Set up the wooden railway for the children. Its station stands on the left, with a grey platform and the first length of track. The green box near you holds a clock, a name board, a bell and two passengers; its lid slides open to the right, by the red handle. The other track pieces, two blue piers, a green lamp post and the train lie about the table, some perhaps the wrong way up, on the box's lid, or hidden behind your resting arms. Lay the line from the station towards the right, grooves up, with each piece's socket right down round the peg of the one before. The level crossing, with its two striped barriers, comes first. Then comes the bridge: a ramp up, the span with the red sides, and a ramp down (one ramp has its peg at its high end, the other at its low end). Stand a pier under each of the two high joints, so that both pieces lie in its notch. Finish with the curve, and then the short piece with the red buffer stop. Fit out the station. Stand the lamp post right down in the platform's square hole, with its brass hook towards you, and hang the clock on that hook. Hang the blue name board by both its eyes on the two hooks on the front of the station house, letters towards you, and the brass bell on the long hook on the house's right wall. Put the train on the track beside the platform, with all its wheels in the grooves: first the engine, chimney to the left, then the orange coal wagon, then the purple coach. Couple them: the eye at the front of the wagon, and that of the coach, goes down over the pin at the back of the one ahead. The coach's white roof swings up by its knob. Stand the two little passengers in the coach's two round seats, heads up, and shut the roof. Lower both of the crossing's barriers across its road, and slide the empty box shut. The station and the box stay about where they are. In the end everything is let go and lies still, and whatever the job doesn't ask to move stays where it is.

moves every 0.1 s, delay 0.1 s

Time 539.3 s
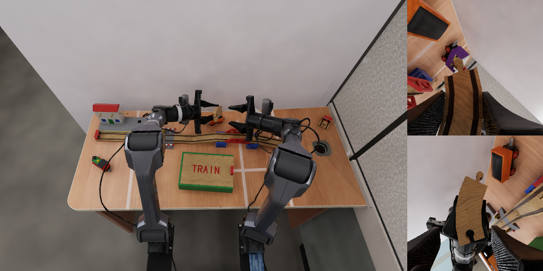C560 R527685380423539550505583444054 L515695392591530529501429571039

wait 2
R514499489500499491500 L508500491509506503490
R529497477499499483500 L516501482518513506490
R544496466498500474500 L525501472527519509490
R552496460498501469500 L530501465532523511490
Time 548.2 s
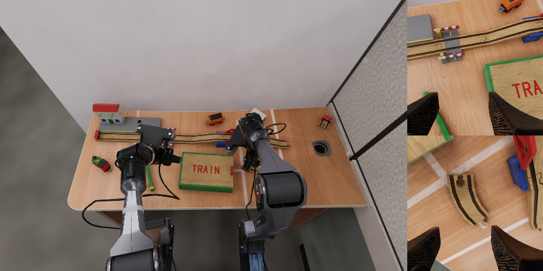C560 R551706344527596496543492590054 L464688342513587548598496482053

R490519504492483496500 L436480499498470503500
R497509503497491498500 L441483500497472503500
R500502502500497499500 L462491502498482502500
L480497503499491501500
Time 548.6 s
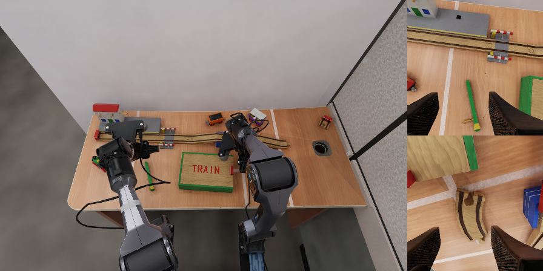C560 R547712345532594492525500597054 L444681341493588547599499516053

L492500503
L496500504
L496500504
L497500505
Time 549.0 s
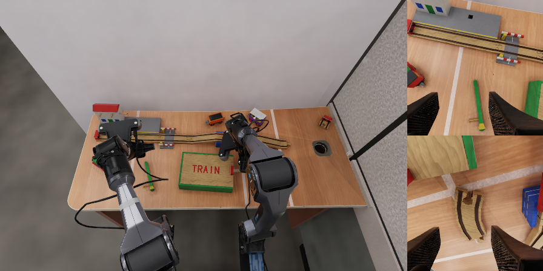C560 R547712346532594492525500597054 L442681340491589546598499520053

L497500504
L498499503
L498499502
L498499502
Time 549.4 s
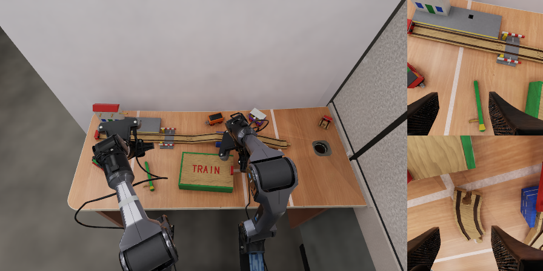C560 R547712346532594493525499597054 L441681341491589545598499521053

L499499502
hold
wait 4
R503512498
R506523498
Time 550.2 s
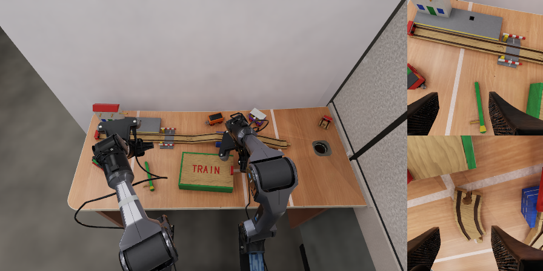C560 R547712346532594492524499597054 L441680341491589546598500521053

R510531497
R512533498
R511527499
R509520499
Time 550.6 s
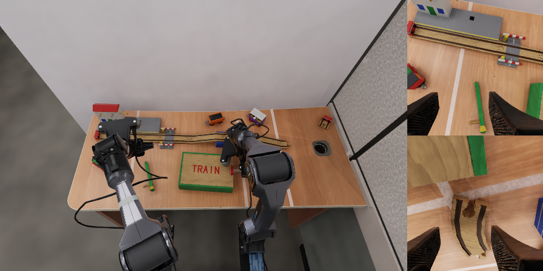C560 R550722344532594492523500597054 L441680341491589546598500521053

R505510501
R503504501
R502501501
R502500500
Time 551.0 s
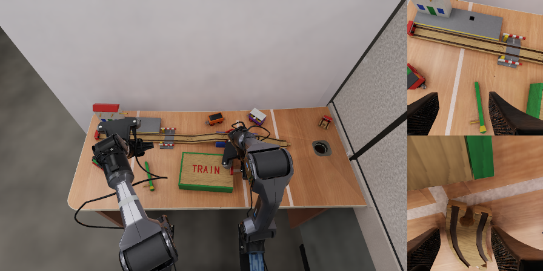C560 R551726344532594493523500597054 L441680341491589546598500521053

R502500500
R502500500
hold
hold
R500500500500500500473
